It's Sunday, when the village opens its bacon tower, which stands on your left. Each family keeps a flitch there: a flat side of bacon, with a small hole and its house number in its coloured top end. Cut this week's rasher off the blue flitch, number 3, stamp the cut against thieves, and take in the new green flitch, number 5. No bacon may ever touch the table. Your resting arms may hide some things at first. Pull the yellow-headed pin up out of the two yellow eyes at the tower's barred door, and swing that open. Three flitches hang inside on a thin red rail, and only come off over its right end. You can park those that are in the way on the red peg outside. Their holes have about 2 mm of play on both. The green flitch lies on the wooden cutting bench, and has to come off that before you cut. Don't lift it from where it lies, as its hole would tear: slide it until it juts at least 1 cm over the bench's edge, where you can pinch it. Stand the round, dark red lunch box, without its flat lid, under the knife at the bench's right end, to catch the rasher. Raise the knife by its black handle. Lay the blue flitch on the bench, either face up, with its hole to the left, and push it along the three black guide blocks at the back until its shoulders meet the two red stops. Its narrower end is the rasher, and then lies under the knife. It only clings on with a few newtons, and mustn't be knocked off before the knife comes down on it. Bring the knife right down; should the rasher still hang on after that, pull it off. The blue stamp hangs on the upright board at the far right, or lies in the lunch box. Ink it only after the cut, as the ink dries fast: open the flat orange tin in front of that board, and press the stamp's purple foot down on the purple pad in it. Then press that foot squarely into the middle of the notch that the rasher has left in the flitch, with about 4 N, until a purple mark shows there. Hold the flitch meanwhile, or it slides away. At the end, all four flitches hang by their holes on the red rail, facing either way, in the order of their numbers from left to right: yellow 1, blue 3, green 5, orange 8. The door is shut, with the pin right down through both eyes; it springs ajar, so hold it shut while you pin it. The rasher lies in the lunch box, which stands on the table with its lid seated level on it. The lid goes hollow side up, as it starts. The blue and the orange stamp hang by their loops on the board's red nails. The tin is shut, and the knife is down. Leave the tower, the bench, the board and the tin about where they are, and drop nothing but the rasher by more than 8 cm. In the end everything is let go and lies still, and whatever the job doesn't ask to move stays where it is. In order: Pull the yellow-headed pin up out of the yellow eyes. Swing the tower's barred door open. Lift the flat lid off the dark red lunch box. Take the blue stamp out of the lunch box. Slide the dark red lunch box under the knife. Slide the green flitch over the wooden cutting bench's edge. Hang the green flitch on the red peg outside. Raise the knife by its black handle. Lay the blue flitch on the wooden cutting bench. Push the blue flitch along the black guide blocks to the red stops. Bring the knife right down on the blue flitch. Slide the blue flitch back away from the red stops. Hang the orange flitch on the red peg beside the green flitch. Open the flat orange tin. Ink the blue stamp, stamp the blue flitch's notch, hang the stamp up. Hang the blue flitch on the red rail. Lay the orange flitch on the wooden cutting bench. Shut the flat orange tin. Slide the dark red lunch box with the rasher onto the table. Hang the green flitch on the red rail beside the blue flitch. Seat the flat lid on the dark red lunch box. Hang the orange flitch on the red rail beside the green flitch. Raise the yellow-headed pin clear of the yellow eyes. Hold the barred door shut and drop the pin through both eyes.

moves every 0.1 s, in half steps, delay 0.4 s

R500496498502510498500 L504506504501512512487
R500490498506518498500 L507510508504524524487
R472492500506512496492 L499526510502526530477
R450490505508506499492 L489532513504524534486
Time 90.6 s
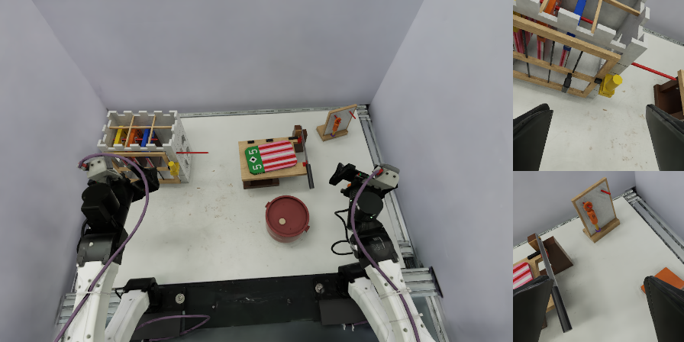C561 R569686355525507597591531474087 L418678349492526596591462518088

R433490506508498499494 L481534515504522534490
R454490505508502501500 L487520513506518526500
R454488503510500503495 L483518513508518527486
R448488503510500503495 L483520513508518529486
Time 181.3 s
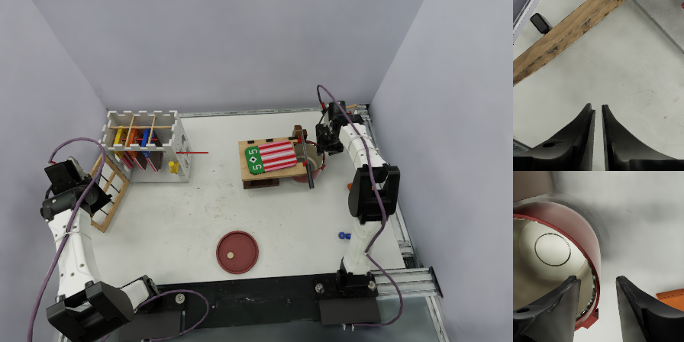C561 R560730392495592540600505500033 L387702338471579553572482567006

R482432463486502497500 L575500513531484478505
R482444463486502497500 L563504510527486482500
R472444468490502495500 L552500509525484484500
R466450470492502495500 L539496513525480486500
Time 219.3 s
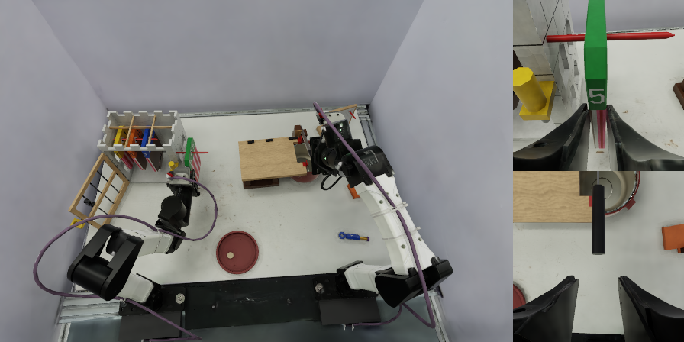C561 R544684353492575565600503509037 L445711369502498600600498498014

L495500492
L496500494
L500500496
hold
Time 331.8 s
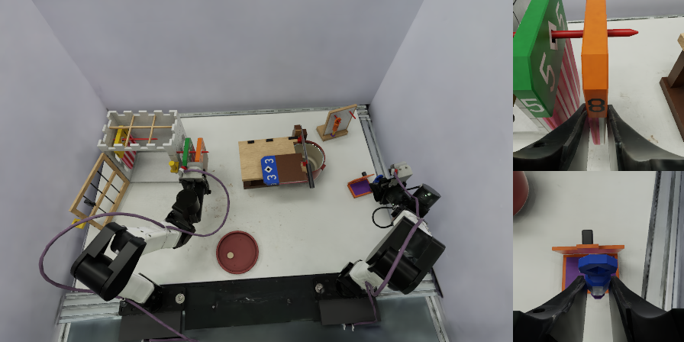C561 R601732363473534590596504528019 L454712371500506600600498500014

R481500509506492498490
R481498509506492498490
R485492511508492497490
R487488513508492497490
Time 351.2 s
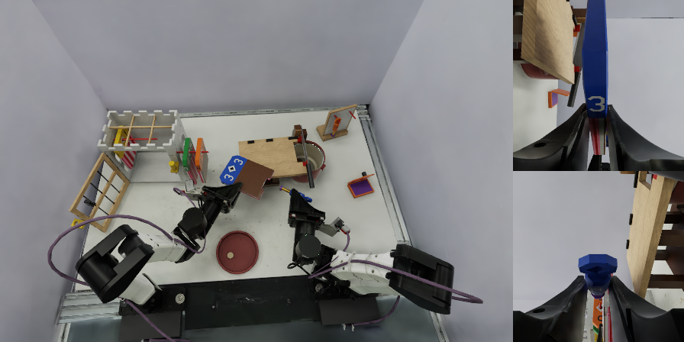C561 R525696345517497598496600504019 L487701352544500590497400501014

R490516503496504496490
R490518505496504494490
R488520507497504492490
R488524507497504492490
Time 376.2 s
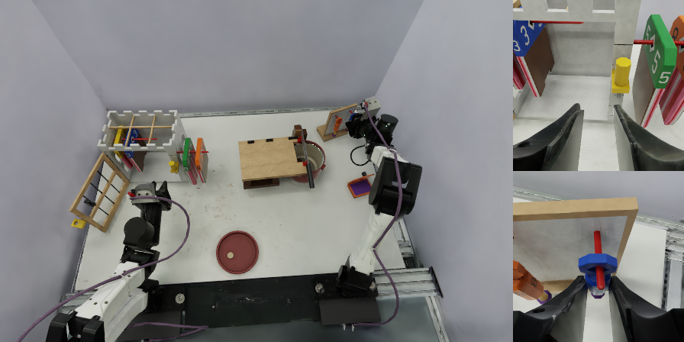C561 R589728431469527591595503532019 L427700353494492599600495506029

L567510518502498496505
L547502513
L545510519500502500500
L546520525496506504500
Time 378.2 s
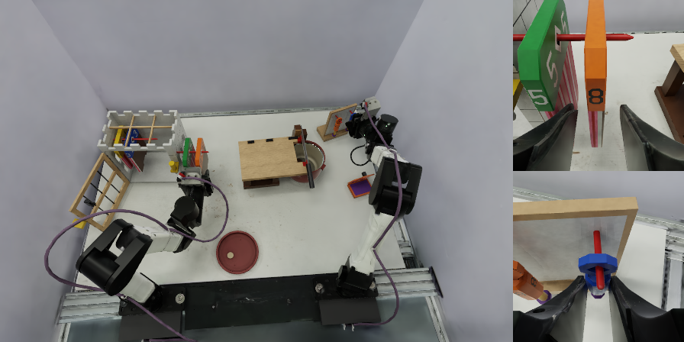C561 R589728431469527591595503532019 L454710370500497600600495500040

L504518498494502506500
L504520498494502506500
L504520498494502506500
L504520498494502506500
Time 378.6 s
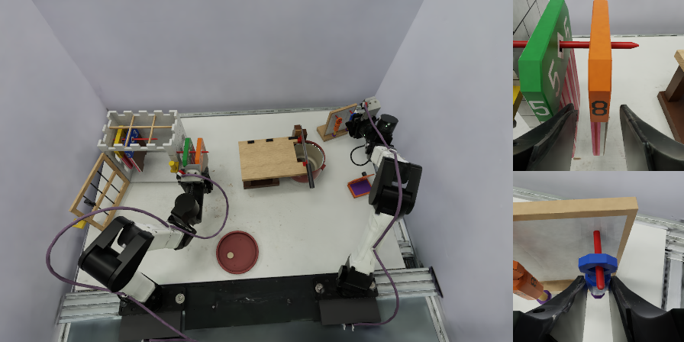C561 R589728431469527591595503532019 L454710372499497600600495501040

L504516498496502504500
L502512498
L502508498
L502504498
hold
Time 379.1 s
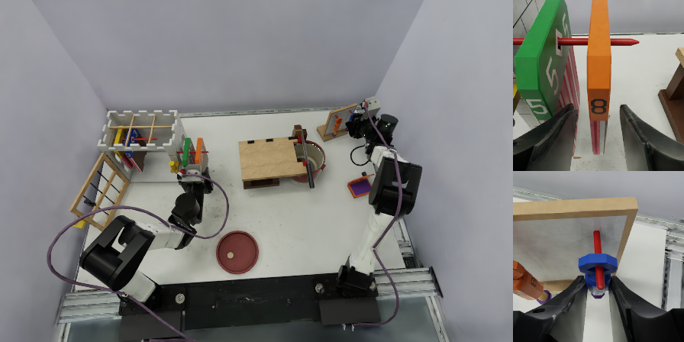C561 R589728431469527591595503532019 L454711372499498600600496501040

hold
hold
hold
hold
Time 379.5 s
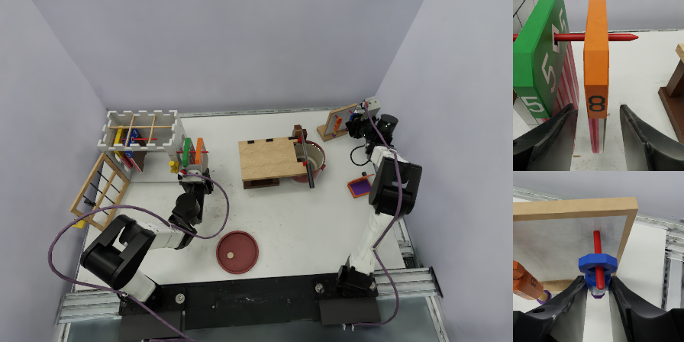C561 R589728431469527591595503532019 L454712372499499600600497500040

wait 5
R498500500500500500522 L498502498498500500460
R500500500500500500522 L498502498498500500460
R500500498500500500520 L498502498498500500475
L500500498500500500487
L500500498500500500487
L500500498500500500487
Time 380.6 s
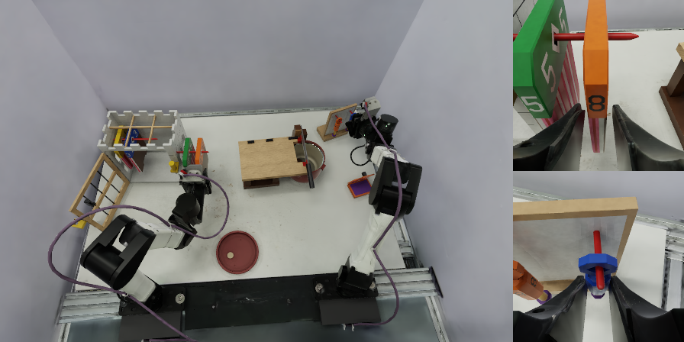C561 R589728431469527591595503532038 L454712372500499600600497500014

hold
R501494488502498500500 L498496500
R504490476502496498500 L500492500504498500490
R507500448492496497500 L502492500
R511506425482498497500 L506492500
R515494417480498495500 L506492502506496500490
R518480411475498490500 L516494501504496500490
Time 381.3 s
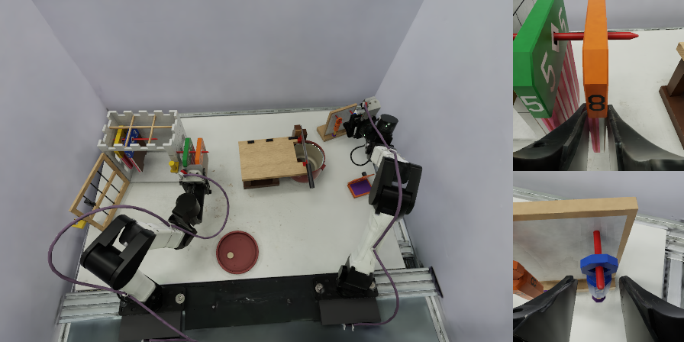C561 R589729430469527591595504532039 L454712372500499600600497500014

R514482405469496486500 L526496502504496500490
R505492420471496488500 L526496502
R503502416463496486500 L536496502
R504508412457498485500 L546496501
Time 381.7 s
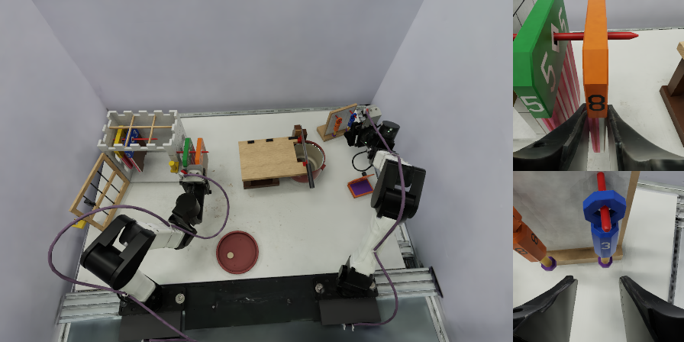C561 R591733420470537588595508530039 L454712372499499600600498501014

R504506402449498483500 L558496502
R508486402449496479500 L562498502
R510468406451496477500 L554496503502504498490
R506466402449494477500 L548496503502506498490
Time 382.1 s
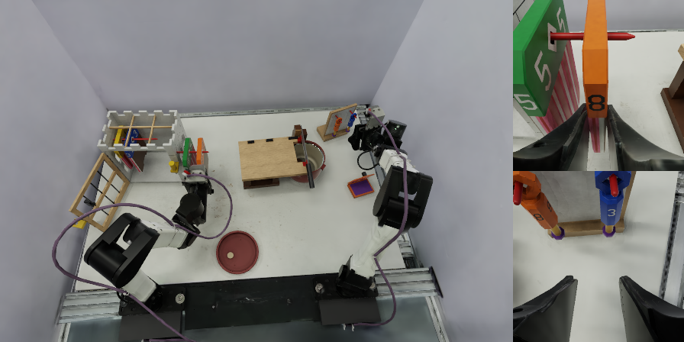C561 R592733409470552580595509530039 L456712372496498600600498504014

R505472396447494477500 L534494504
R501478394445494476500 L522490505
R497478392443492478495 L513476509508500495490
R495476393443492478495 L513468511511498491490
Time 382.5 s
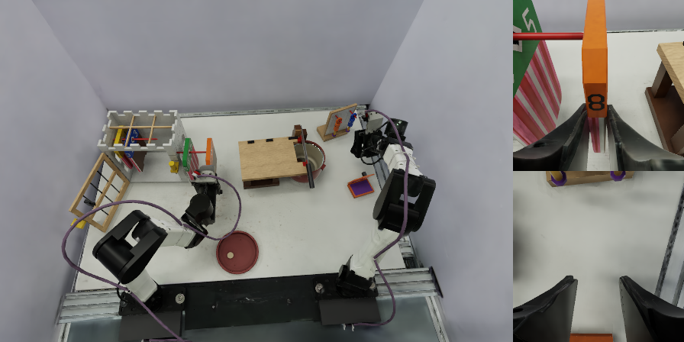C561 R595732397476571566596508527039 L464713371499499600600498501014

R499482422457492479495 L513466511513498491490
R505498448471492480500 L513466511513500491490
R502528464483490485500 L511468511513500491490
R502548474493490490500 L505470508510498493490
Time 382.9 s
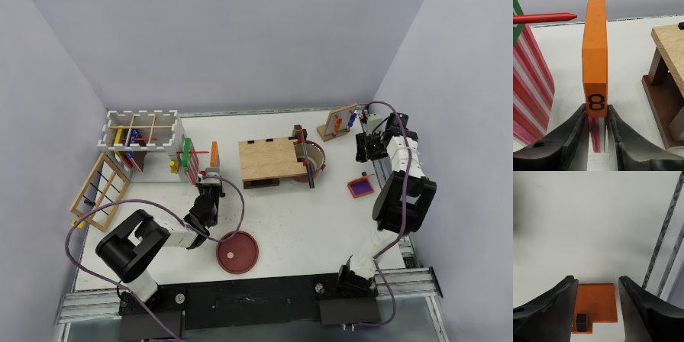C561 R596728385483587547597505525035 L465716370500502600600501500014

R500562464500488496500 L502476504508498495490
R499562456506486500500 L500484502506498496490
R508532466530486504500 L498494500
R517498487552486507500
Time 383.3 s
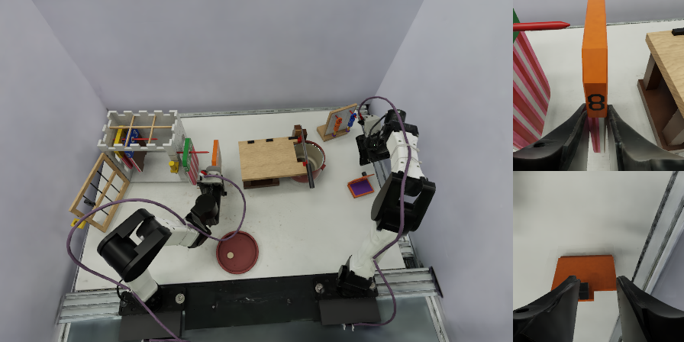C561 R598729380490592538596500526034 L467714372501499600600499499014

R523490487560490508500 L498504500
R523500485556492508500 L500506498
R510524475538494506500 L500508498
R500540464520494505500 L500506498
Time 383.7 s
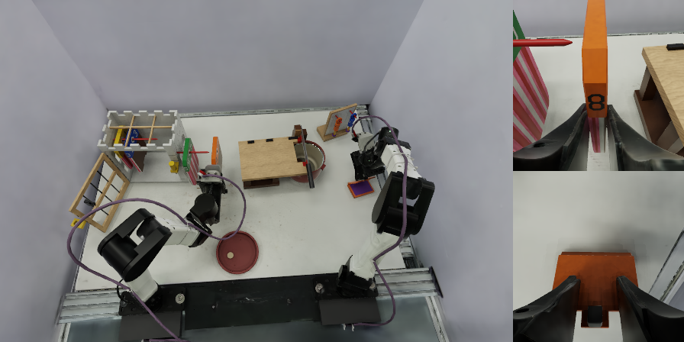C561 R597742371486591539596503529034 L467711372500496600600497500014

R495528478512494505500 L500506500
R493514486508494503500 L498504500
R489514485502494502500 L498504500
R489516483500494502500 L498504500
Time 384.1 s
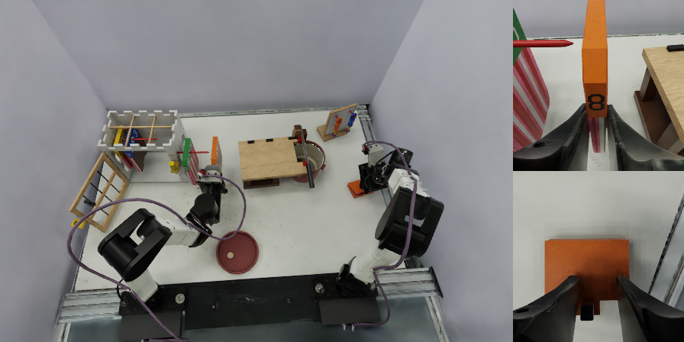C561 R600747365483582554596502527034 L467711372500496600600497500014

R489516481498494502500 L498504500
R482508469492494507500 L498504500
R475500454483494509500 L500504500
R475480454483494509500 L498504500
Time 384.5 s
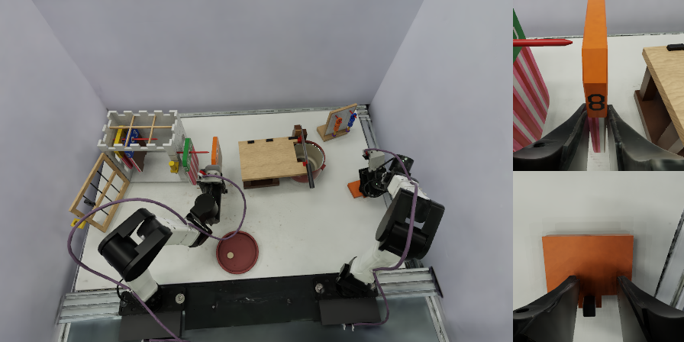C561 R600748365483580557596501527034 L467711372500496600600497500014

R477464456485494509500
R484450469490494507500 L500504498
R491448483498494504500 L500504498
R494452494502494500500 L500504498
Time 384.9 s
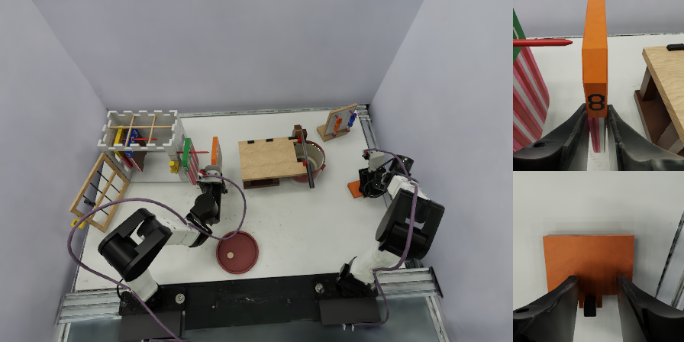C561 R599748363481581555596503527034 L467711372500496600600497500014

R496462496504494500500 L498504500
R498466500506494498500 L498504500
R500464504508494499500 L498504498
R502462506508494499500
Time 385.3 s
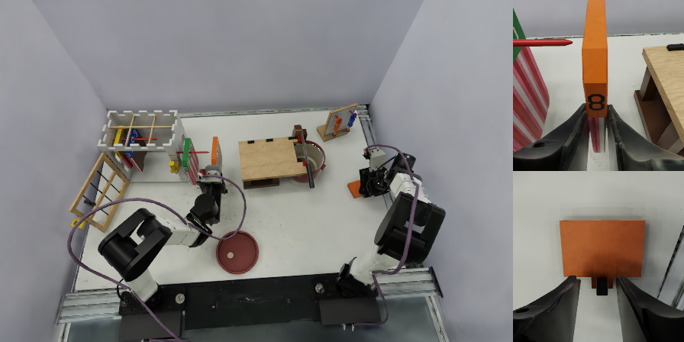C561 R598743361480583552596506527034 L467711372500496600600497500014

R501460508508494497500
R503460508510494497500
R500468504508494499500
R498472500506494498500
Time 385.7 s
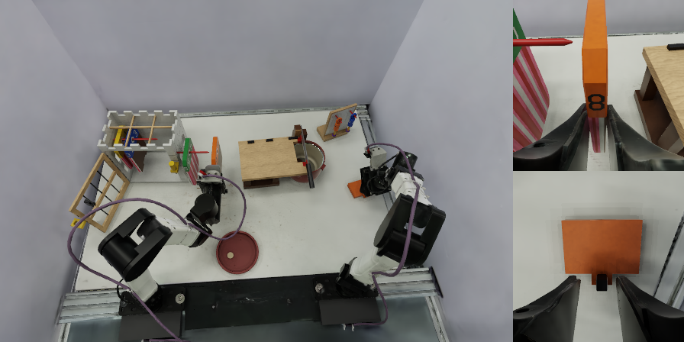C561 R598741361480583552596505528034 L467711372500496600600497500014

R498476500506494498500
R498476500504494498500
R498476500504494498500
R498476498504494500500
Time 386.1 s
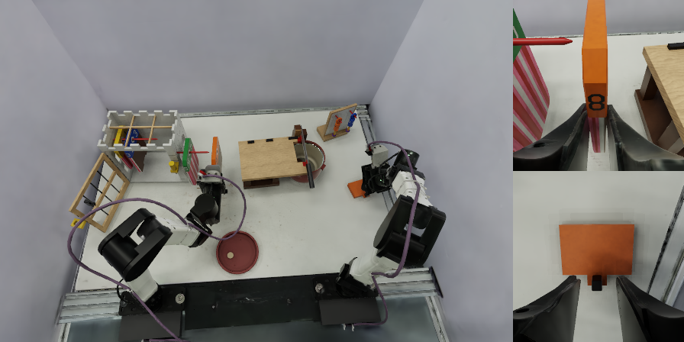C561 R599739363481582554596504528034 L467712372500496600600497500014

R496480498504496500500
R496488498
R496496498
R496502498
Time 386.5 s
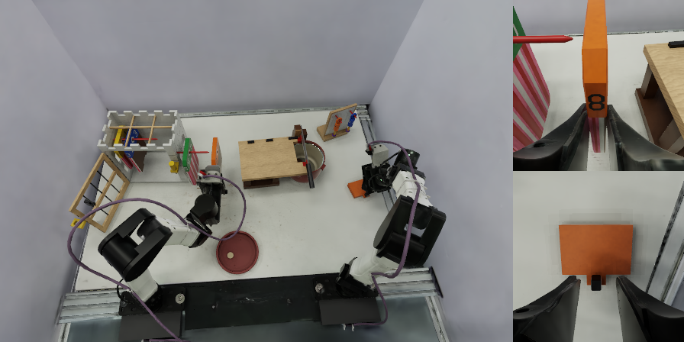C561 R599738363481582555596503529034 L467712372500497600600498500014

R498504500
hold
hold
hold
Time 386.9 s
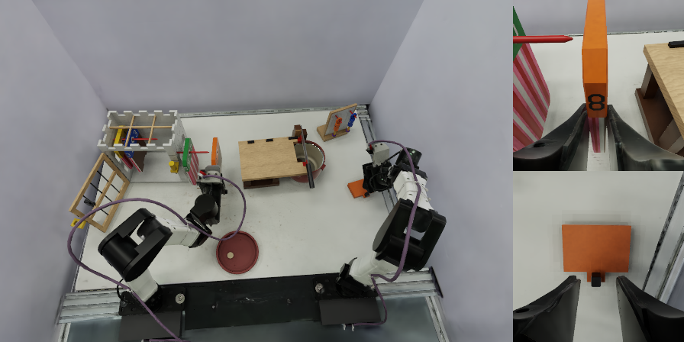C561 R599736363480581555595502530034 L467712372500497600600498500014

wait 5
R492500501492514501500 L501496488
R484496503484530503500 L502492476500502502490
R463486518480534501500 L501500450492506505490
R442478528480532499500 L502500430488506507490
R434482528480526499500 L499500428486506507490
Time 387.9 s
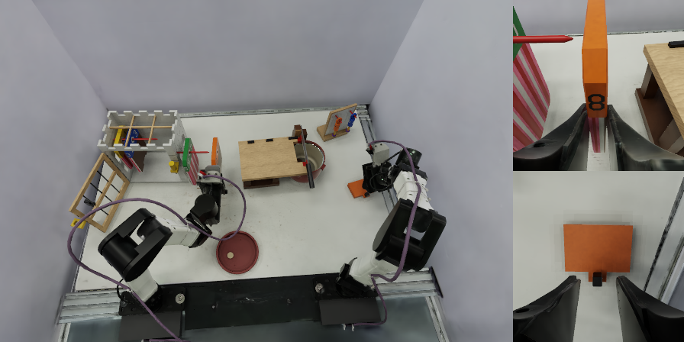C561 R599736363480581555595503530034 L467712372500497600600498500014

R434484524478526499500 L495500426484504505490
R440486522476528498500 L489510423482502505490
R442486522476528496500 L485514423480502507490
R438484524476526496500 L487504427484500501490
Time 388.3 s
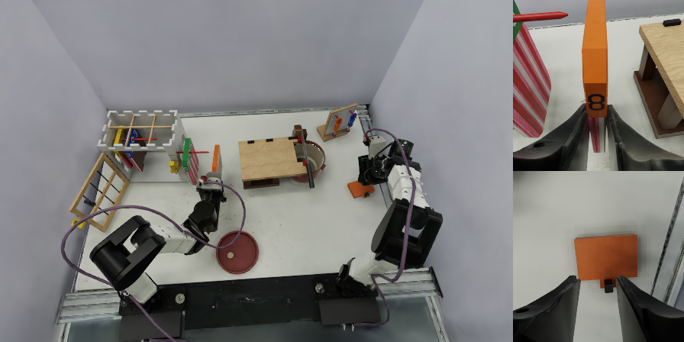C561 R591730369486583554598504520034 L468713362505502600600502495014

R436484522476526494500 L484500433484498497490
R441484520478526495500 L484498437486496495490
R440486522480524495500 L489488447491494485490
R442488524480524493500 L493476455496492476490
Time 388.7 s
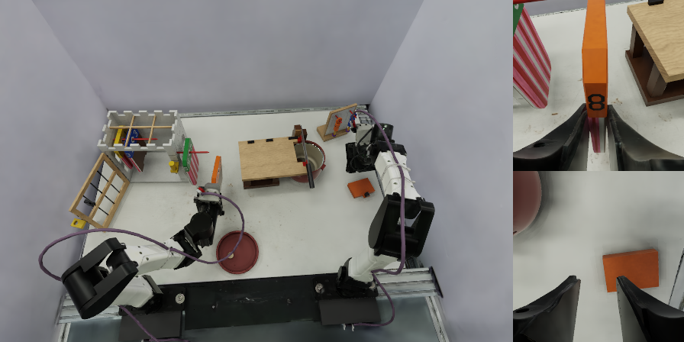C561 R580725376489586550599505512034 L468712350510508599599503490014

R448490525482522493500 L496472466498492472490
R454500537492516494500 L498472474500490470490
R459510545502510494500 L499470480500490470490
R464514556510506493500 L501472484500488470490
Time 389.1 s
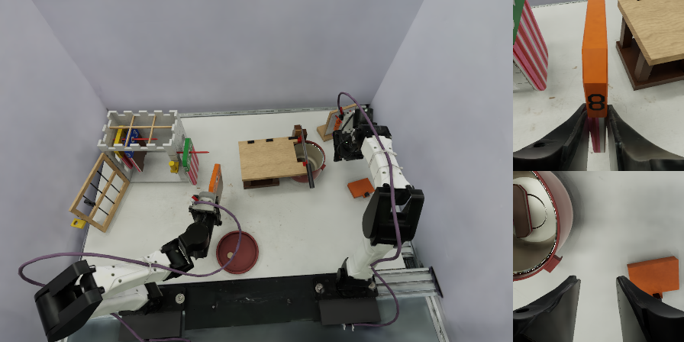C561 R569719383492588546600506506034 L468707341512510599599495488014

R476532533503504492500 L505464486502488464490
R487546509497504492500 L509450489505486456490
R496540496494504494500 L516442493505486448490
R502532494494506494500 L522436497506486442490
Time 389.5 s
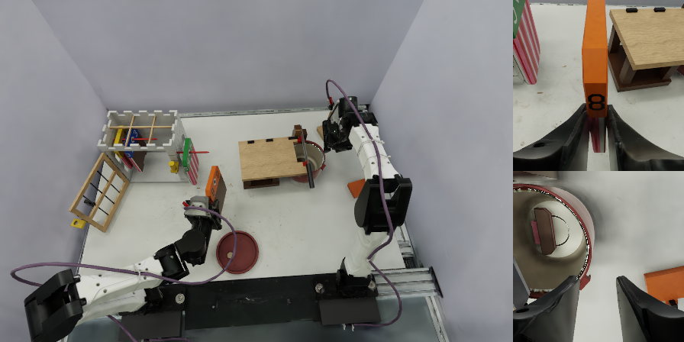C561 R562719390493589546600506503034 L469703337512508599598481489014

R502526494496506494500 L530434504508486436490
R502524496496504494500 L536436506508486432490
R502524496496504494500 L541448513508486430490
R502524496496504494500 L545454515509486428490
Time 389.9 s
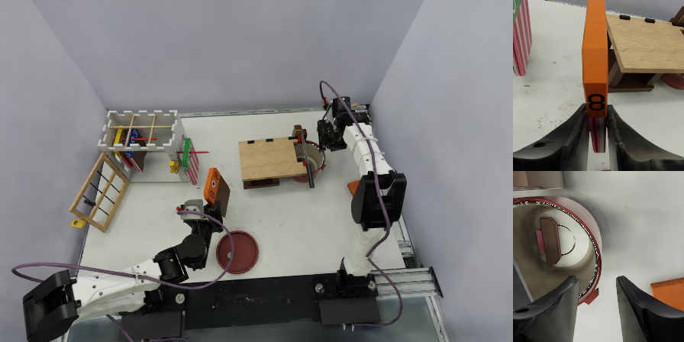C561 R560721391493589545600506504034 L471699335510505599593465493014

R500520496496504494500 L547458519509486428490
R500516498498504496500 L549462519507486426490
R498508500 L551462521507486426490
L551464519507486426490
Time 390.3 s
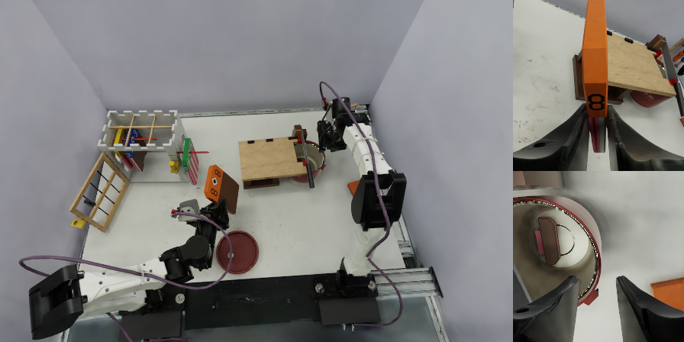C561 R560722391494589545600505503034 L476695336506501600582443496014

L555470522507486426490
L557474522507488426490
L562484526507488426490
L566490530507488428490
